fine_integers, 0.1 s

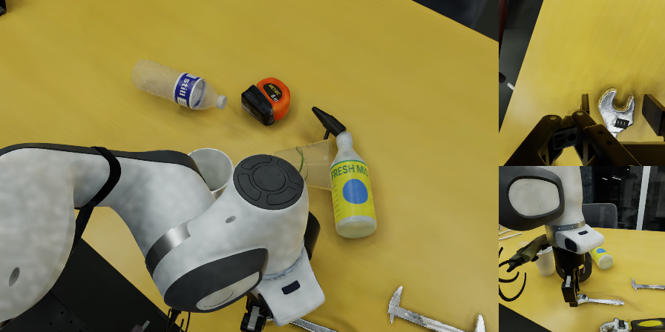R 333 -1 24, -1 0 -100, 89 46 0, 57. Camera 124 -171 796, 41 38 -83, 69 -73 0
33293,-52,2421,-16255,-26779,5,5677

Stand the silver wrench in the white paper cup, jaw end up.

33632,-189,1284,-16407,-26809,92,5625
